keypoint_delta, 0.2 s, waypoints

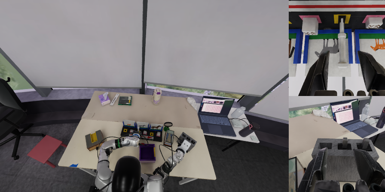R 347 865 334, 59 24 77, 79 2 -61, 38. L -27 918 427, 9 66 74, -99 0 12, 41. Camera 1019, 2 74 67, 100 -3 0

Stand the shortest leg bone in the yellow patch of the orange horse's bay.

R504502501507504497510502487 L501499500495502499504501498
